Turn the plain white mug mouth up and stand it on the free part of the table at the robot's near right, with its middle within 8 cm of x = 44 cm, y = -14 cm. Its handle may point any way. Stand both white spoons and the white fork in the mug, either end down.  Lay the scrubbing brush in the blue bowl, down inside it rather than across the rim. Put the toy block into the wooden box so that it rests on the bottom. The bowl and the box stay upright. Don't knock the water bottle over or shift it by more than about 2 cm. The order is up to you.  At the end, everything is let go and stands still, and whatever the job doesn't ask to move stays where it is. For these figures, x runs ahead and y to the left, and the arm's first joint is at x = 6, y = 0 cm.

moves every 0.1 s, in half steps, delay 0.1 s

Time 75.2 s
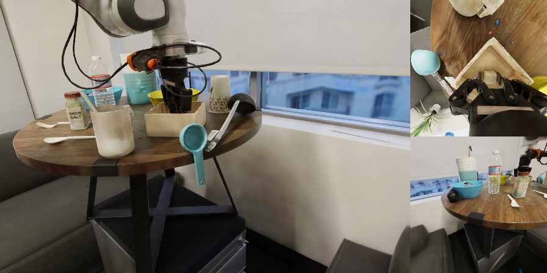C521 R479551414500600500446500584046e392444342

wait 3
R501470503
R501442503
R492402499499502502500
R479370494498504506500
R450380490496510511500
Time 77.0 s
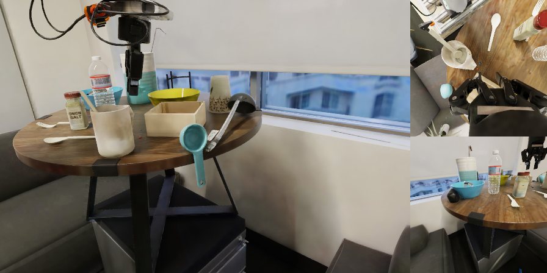C521 R450528408482598492463500593045e376439333

R396520481494524521491
R416516486496522518500
R428514488496518516500
R439512492497516514500
R444512496495516513500
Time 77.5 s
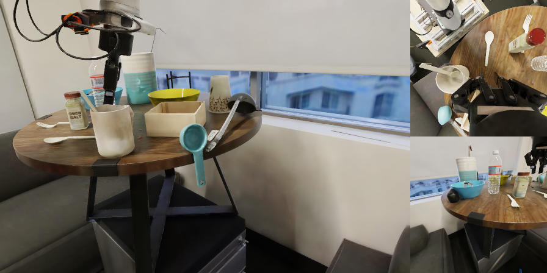C521 R437533404472596492472500596034e371438330

R449510498496514511500
R457506501497512509500
R461502503498512510500
R464500504499512508500
R466500505499512508500
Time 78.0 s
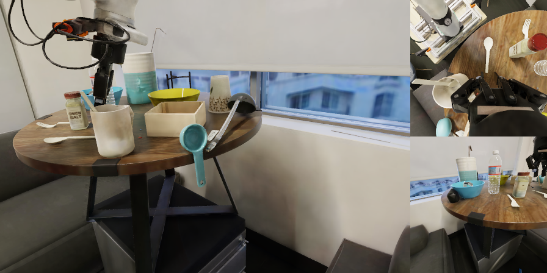C521 R431536402467594492476500597034e369438329

R466500505499512508500
R470498506499510508500
R476496508500508506500
R481494510499508504500
R483492511499508504500
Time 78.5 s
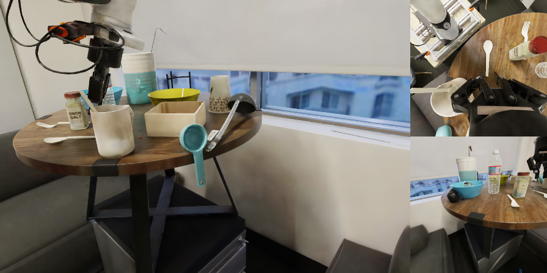C521 R428538402465593492478500598034e369438328

R485490512499508504500
R485490512500506504500
R486490508
R490492505
R496494500
